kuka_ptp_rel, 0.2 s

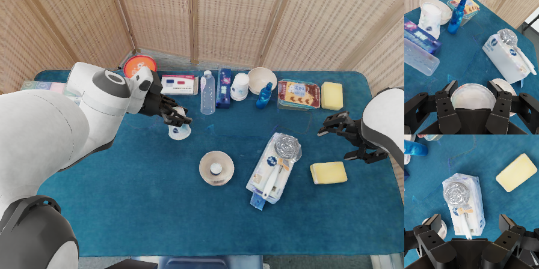R joints -12 -7 0 -132 17 122 -34, 488 -300 263, 3 24 -97, -52 -82 -22, 85. L joints -9 19 12 -123 -69 118 55, 563 111 166, 8 -79 -61, -79 -42 44, 47. Camera 243 21 854, 36 4 -93, 13 -99 1

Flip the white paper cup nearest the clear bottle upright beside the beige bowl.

R: PTP_REL {A1 1.07, A2 0.63, A3 0.36, A4 0.95, A5 2.45, A6 -1.12, A7 -4.39}
R: GRIP(85.0)
L: PTP_REL {A1 1.05, A2 -0.77, A3 0.85, A4 0.00, A5 2.30, A6 -4.31, A7 -3.86}
L: GRIP(46.5)
